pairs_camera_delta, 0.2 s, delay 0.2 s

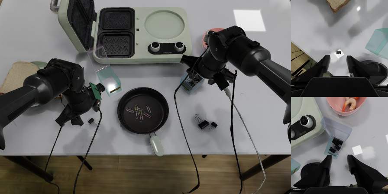R 173 -59 691, -1 26 96, 91 39 -10, 41. L -175 52 679, -1 48 88, 66 -66 36, 44. Camera 680, 0 -47 -88

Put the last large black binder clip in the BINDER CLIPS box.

R: position x=-3 y=+34 z=-8 rotation rx=-4.2 ry=-5.8 rz=-18.7 grip=+1 | L: position x=+0 y=+0 z=+0 grip=+1
